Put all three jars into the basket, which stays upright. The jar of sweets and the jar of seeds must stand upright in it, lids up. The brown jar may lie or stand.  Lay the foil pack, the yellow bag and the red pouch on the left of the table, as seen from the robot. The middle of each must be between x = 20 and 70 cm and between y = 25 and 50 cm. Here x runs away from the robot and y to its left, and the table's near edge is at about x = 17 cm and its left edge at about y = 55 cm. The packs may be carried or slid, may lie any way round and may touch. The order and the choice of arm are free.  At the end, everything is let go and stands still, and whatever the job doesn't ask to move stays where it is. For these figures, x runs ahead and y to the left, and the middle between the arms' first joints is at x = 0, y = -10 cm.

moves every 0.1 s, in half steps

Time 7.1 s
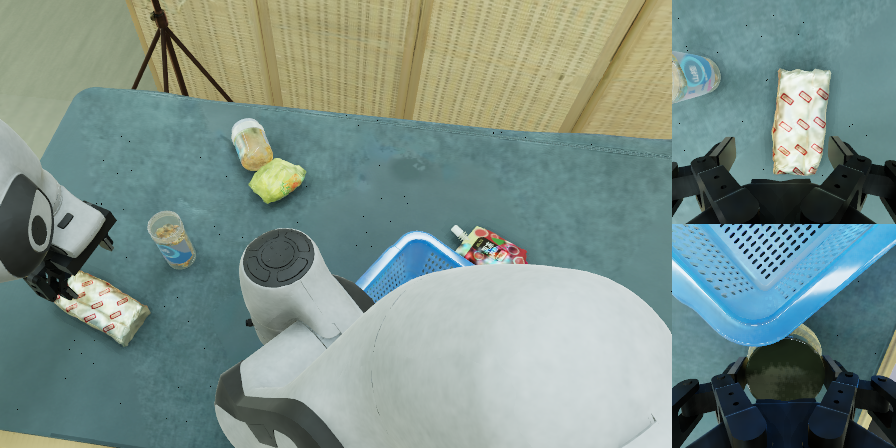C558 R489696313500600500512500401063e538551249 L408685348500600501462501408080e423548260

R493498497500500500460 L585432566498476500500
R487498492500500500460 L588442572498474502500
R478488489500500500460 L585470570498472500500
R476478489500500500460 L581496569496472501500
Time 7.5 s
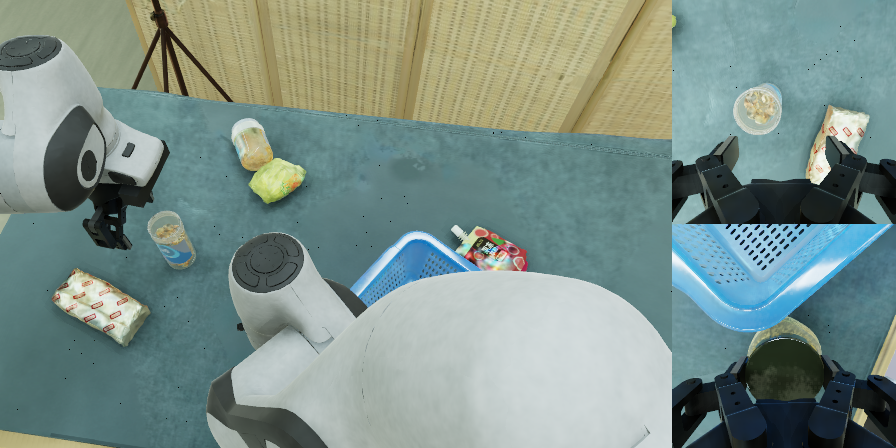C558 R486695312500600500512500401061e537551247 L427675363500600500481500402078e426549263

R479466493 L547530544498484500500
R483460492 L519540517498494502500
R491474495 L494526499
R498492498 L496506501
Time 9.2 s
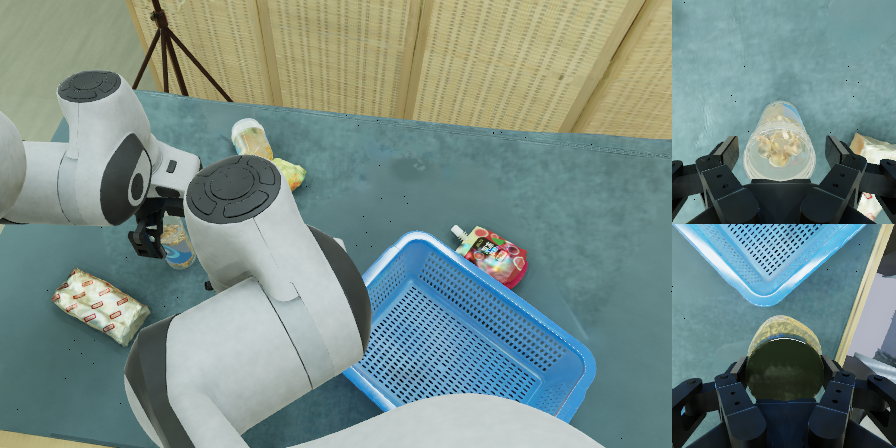C558 R484663311500600501512501401061e541547220 L431693367499600499486499401078e428555278

R571456516498504500490 L501518504502500498460
R603484529500506500490 L500506502502500498460
R629518537500506500490 L500500502500500498460
R629528539500506500490 L502500500500500500460
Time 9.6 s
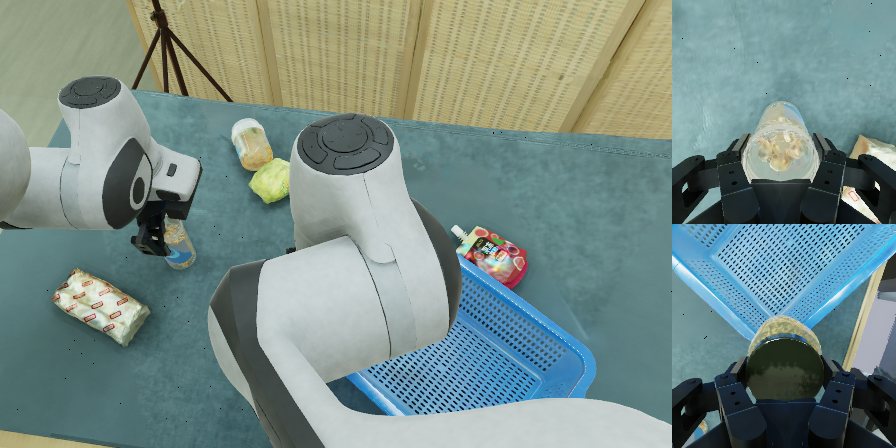C558 R507658317500600500507500400061e544547215 L431695367500600499486499401053e428555280

R606550533 L502492500500500500460
R587568528500504500490 L502482502500500500460
R547606517 L500466500500500500460
R526630510 L500456500500500500460
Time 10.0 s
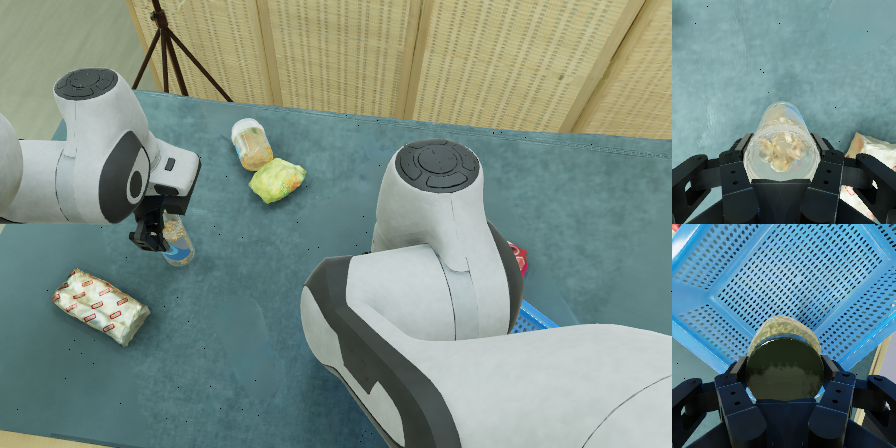C558 R523675322499600499505499400061e544547226 L431690367500600500486500401050e428554277

R505624503 L500470500
R501600504 L500492500
R499552504 L500506500
R500528502 L500504502
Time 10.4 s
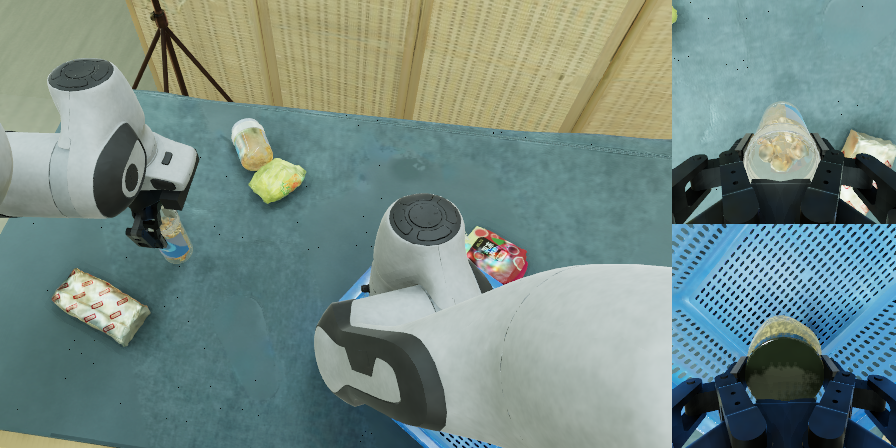C558 R523693322499600499505500400061e545549244 L432688367500600499486499401050e428553275

R500508502
hold
hold
hold
hold
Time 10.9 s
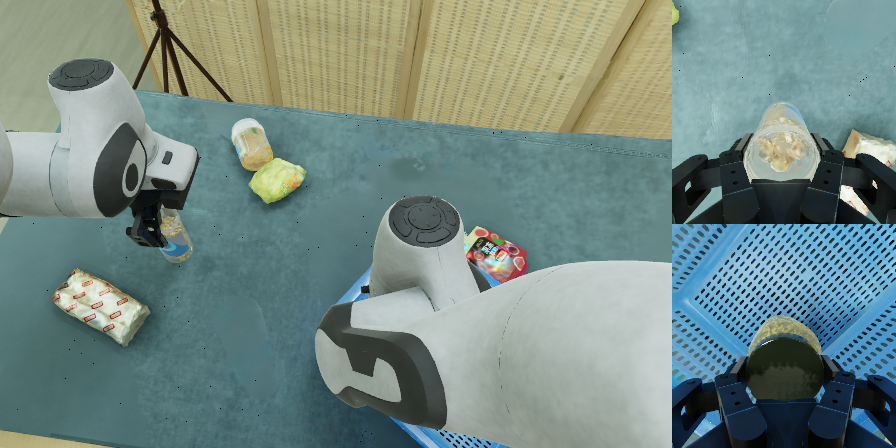C558 R523694322500600500505500400061e545549244 L432688367500600499486499401050e428553275

R498500500500500498524 L523490494
R500498500500500498524 L549482487500498500490
R500474498500500500524 L591468472500496500490
R504448497500500500518 L612464465498494500490
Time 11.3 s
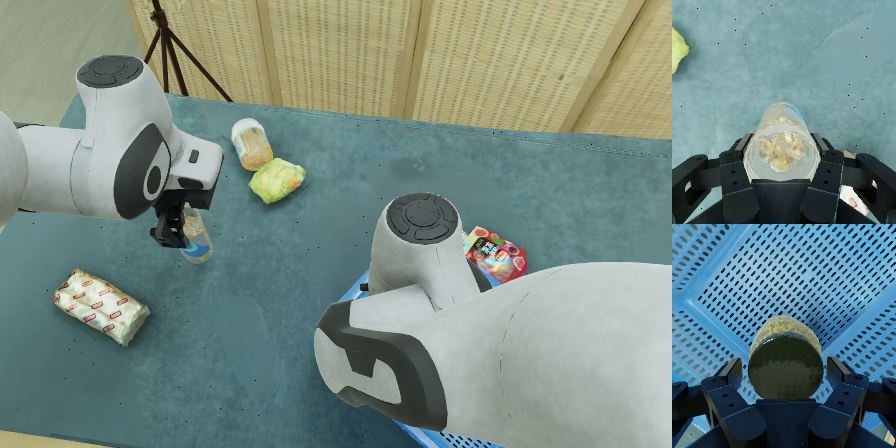C558 R523693323500600500505500400075e545549244 L442685365500600500488500401050e430552272

R530428481500500500510 L622460462498494500490
R556428465 L618462464500494500490
R592454450 L614460467500494500490
R607472444 L614458467498494500490
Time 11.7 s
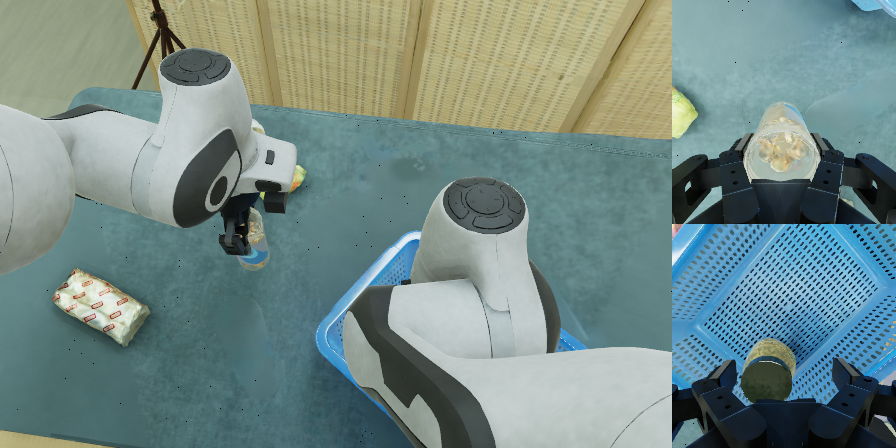C558 R537679316500600500504500400085e545546221 L471675357500600500493500400050e434549263

R610486439 L617456469498492500490
R609484441 L617454469500492500490
R611482441 L616456467500494500490
R613482441 L617454469498494500490
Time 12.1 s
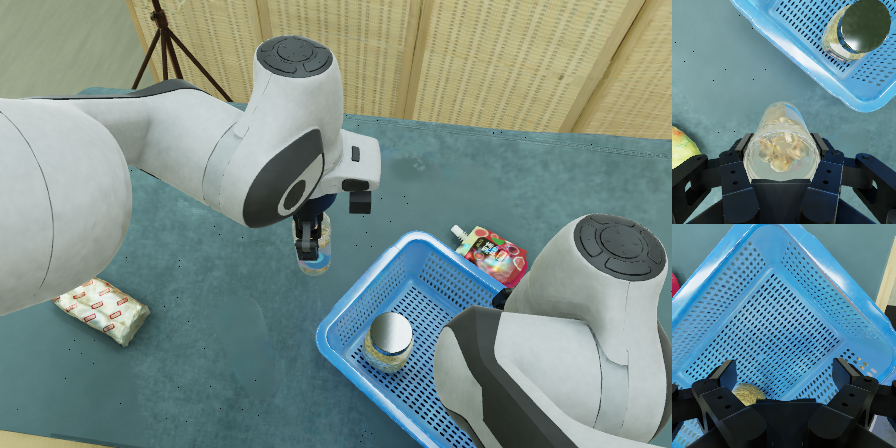C558 R561675304500600500504500400085e546548206 L496666350500600500498500400050e438549261

R611484441 L617456470498494500490
R609484441 L619462472498494500490
R607486444 L621478470498494502490
R605486446 L619490472498494502490
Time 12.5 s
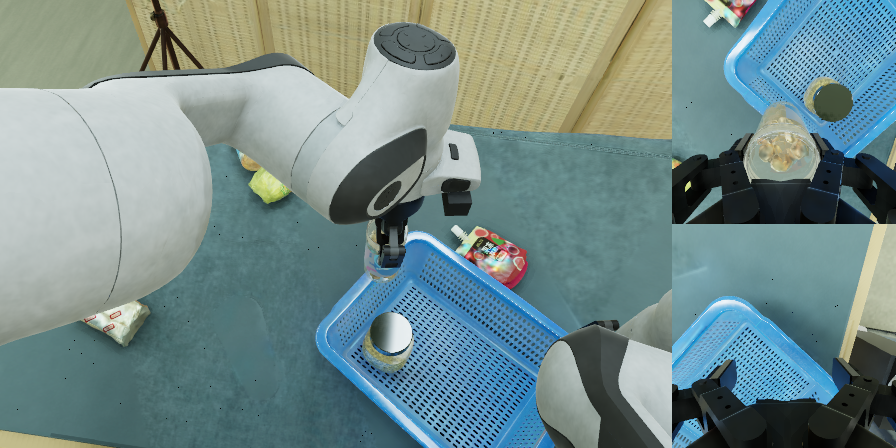C558 R585672292500600500504500400085e543551197 L522659343500600500502500400050e444551264

R577490458 L596536480498494500490
R552494472 L573574485
R519498489 L538616494
R505500495 L526626500502498500490
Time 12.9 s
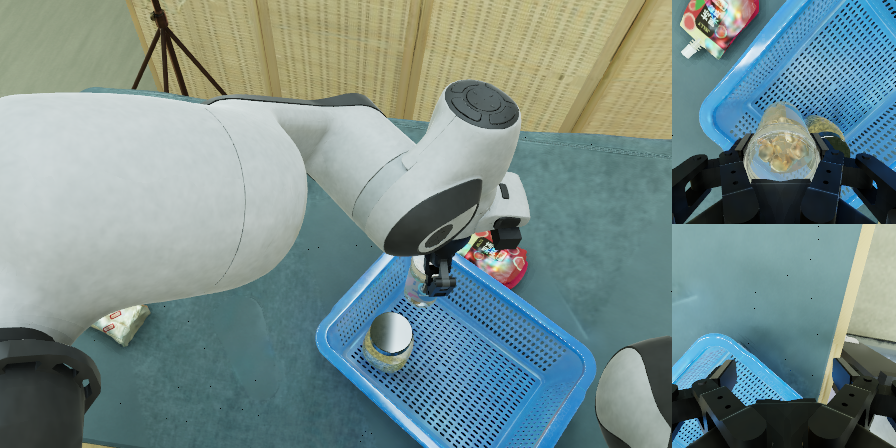C558 R594671287500600500504500400085e542551196 L535672339500600499504499400050e452557273

L509612503
L502594502
L500552502
L500526502
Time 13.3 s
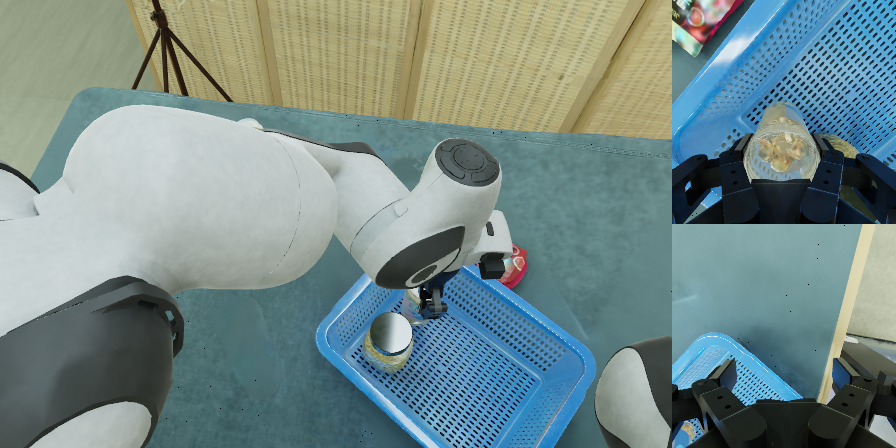C558 R594671287500600500505500400085e542551196 L536693340500600500505500400050e458564282

L502504502
hold
hold
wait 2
L500500500500500500528
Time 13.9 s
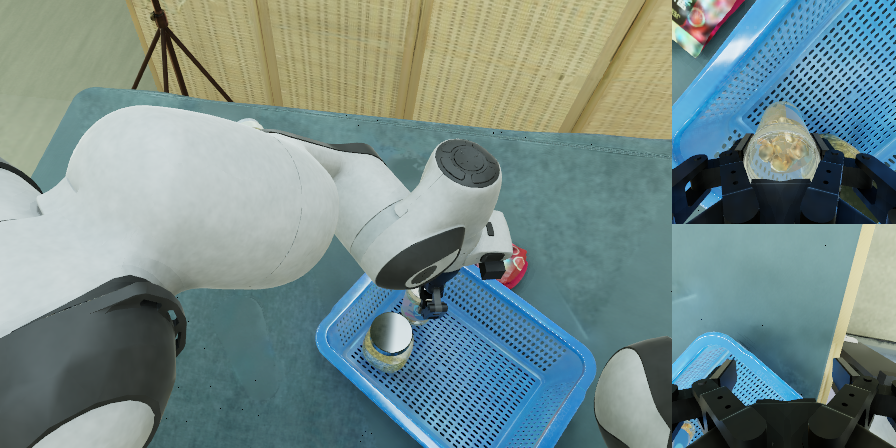C558 R594671287500600500505500400085e542551196 L536693340500600500505500400050e458564282

L500500500500500500528
L500474500500500500528
L500450498498500500520
L502416500498504500511
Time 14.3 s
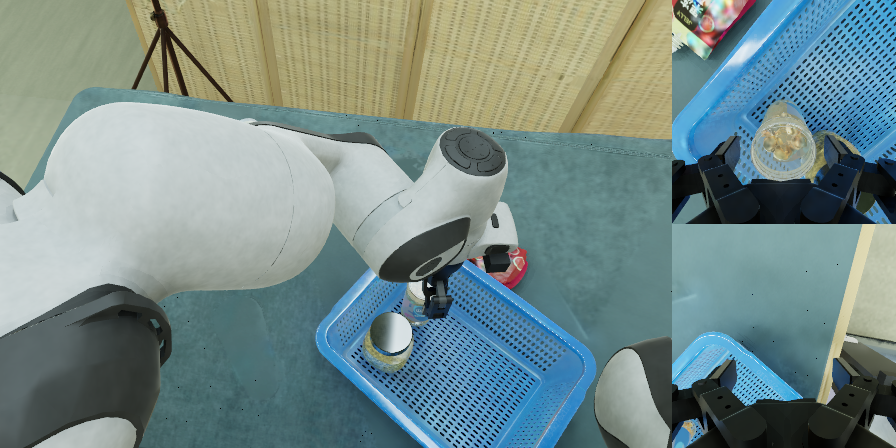C558 R594671287500600500505500400085e542551196 L536689340500600500505500400075e457562280

L507404503498506500500
L527436518498518500500
L547472527498530500500
L578504551498542500507
